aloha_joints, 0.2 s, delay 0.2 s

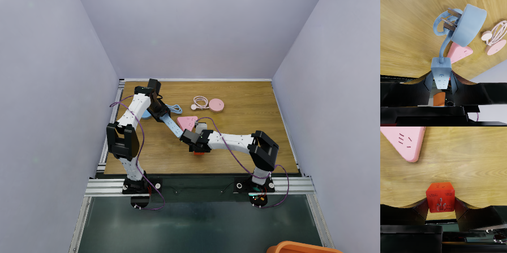R joints 64 103 71 -46 28 63, 203 -8 51, 49 -4 -87, -4 -100 2, 62. L joints -14 103 92 -65 7 -53, 348 182 140, 19 -18 -96, 62 -74 26, 42. Camera -162 59 955, 49 -2 -87, -1 -100 1
[-0.237, 1.795, 1.599, -1.140, 0.119, -0.919, 0.51, 1.113, 1.796, 1.245, -0.802, 0.481, 1.100, 0.75]

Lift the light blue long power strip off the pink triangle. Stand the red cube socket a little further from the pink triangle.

[-0.200, 1.653, 1.652, -1.169, 0.184, -1.005, 0.00, 1.122, 1.815, 1.228, -0.754, 0.487, 1.108, 0.32]
